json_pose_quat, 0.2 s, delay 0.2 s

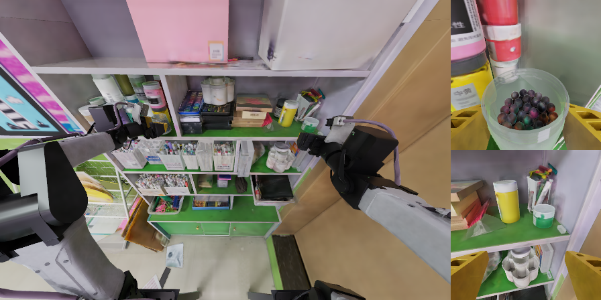R 412 -327 342, 97 -18 -16, -18 -98 -1, 82. L 541 296 315, 78 -61 -17, -61 -79 4, 64. Camera 42 7 610, 74 0 -67, 0 -100 1
{"right": {"position": [0.412, -0.327, 0.342], "rotation": [0.055, 0.758, -0.072, 0.645], "gripper": 0.082}, "left": {"position": [0.541, 0.296, 0.315], "rotation": [0.224, 0.728, -0.233, 0.605], "gripper": 0.064}}

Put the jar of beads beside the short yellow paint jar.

{"left": {"position": [0.555, 0.287, 0.312], "rotation": [0.218, 0.723, -0.237, 0.611], "gripper": 0.051}}
